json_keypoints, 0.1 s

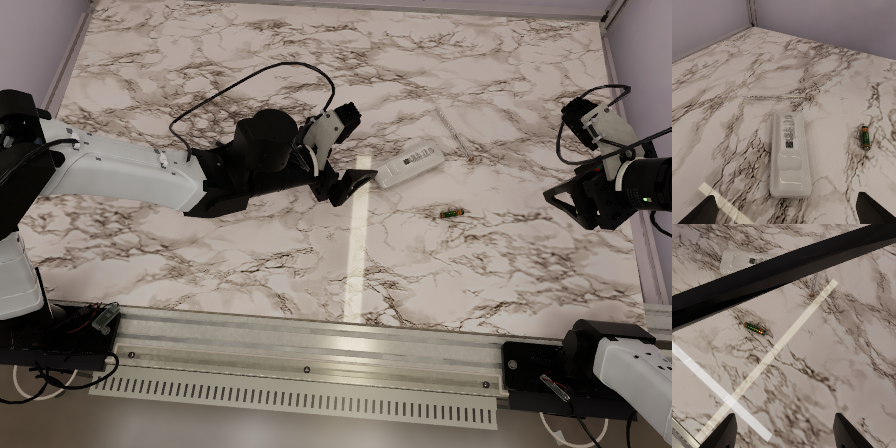R 211 -339 198, 43 38 -82, 65 -76 -1, 59. L 292 -57 113, 50 -79 -36, -84 -54 1, 84. Camera -104 -57 716, 41 4 -91, 8 -100 0
{"right": {"points": [159.2, -384.1, 296.4, 185.0, -308.9, 198.2, 236.4, -368.8, 197.5]}, "left": {"points": [231.8, 37.2, 156.1, 248.1, -85.2, 113.0, 335.6, -29.1, 112.1]}}

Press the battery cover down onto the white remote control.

{"right": {"points": [159.2, -384.2, 296.3, 184.8, -308.7, 198.1, 236.7, -369.3, 197.5]}, "left": {"points": [232.0, 36.8, 153.1, 247.4, -85.3, 108.6, 335.6, -29.1, 107.9]}}
